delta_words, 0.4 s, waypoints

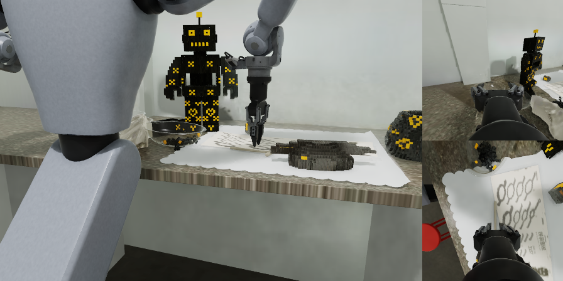R 133 233 934, 0 100 -1, 51 1 86, 29. L -464 49 1199, 50 29 81, 85 1 -53, 90. Camera 270, 0 24 97, 100 0 0

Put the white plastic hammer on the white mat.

R right 1 down 12 away 1 tipaway 0 close 1
